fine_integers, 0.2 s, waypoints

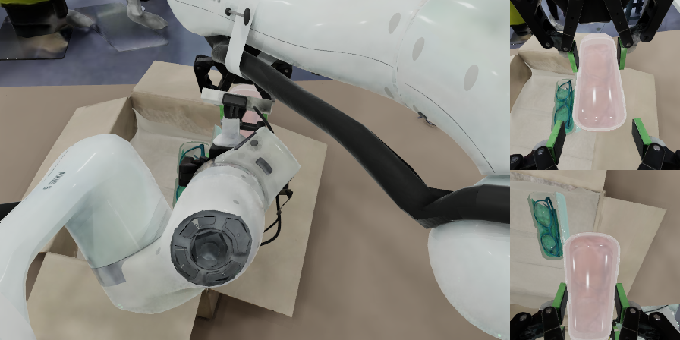R 505 -78 209, -11 0 -99, -6 -100 0, 59. L 419 -71 198, 79 -5 -61, -6 -100 0, 79. Camera -99 -88 826, 62 -1 -78, -1 -100 0
50544,-7820,20851,31348,-994,-1721,5854,41891,-7053,19767,27973,-849,13739,7947

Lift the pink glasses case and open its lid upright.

50571,-7833,20843,31346,-991,-1717,1882,42347,-7211,19673,27976,-909,13681,7645
